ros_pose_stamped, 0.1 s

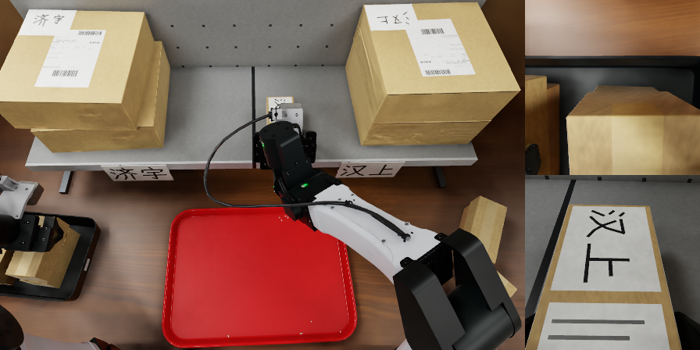R 462 -46 179, 87 2 -49, 3 -100 1, 76. L 262 470 96, 26 -1 -97, -7 -100 -1, 93. Camera 51 0 784, 46 -1 -89, 1 -100 1
right_pose: {position: {x: 0.4622, y: -0.0461, z: 0.1786}, orientation: {x: -0.862, y: -0.015, z: -0.506, w: 0.004}}
right_gripper: {position: 0.0763}
left_pose: {position: {x: 0.2623, y: 0.4701, z: 0.0955}, orientation: {x: -0.991, y: 0.035, z: -0.132, w: 0.001}}
left_gripper: {position: 0.0929}

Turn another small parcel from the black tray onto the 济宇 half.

right_pose: {position: {x: 0.4206, y: -0.0487, z: 0.2018}, orientation: {x: -0.865, y: -0.016, z: -0.501, w: 0.006}}
right_gripper: {position: 0.0779}
left_pose: {position: {x: 0.2613, y: 0.4617, z: 0.0871}, orientation: {x: -0.992, y: 0.030, z: -0.125, w: -0.007}}
left_gripper: {position: 0.0932}
